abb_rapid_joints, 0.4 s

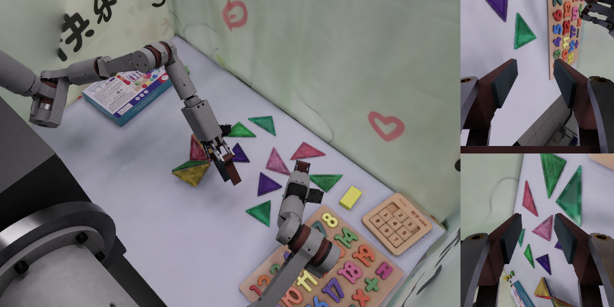R joints 100 -89 -90 -115 19 82 70, 481 -193 107, 65 31 -69, -63 -30 -72, 39. L joints -111 -88 146 -109 -47 79 -57, 367 -79 117, -13 -71 -69, -13 -68 72, 44. Camera 55 -378 892, 39 37 -84, 68 -73 -1
T_ROB_R: MoveAbsJ [99.7,-88.8,-90.5,-115.5,18.8,82.0,70.4], vmax, fine, tool0;
T_ROB_R: g_MoveTo 39.1;
T_ROB_L: MoveAbsJ [-111.2,-88.2,145.9,-108.6,-47.1,78.9,-56.9], vmax, fine, tool0;
T_ROB_L: g_MoveTo 44.1;

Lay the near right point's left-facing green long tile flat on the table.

T_ROB_R: MoveAbsJ [103.1,-90.0,-90.6,-115.5,17.5,84.6,71.0], vmax, fine, tool0;
T_ROB_R: g_MoveTo 40.1;
T_ROB_L: MoveAbsJ [-109.5,-87.1,145.2,-113.4,-46.6,81.2,-58.7], vmax, fine, tool0;
T_ROB_L: g_MoveTo 44.6;
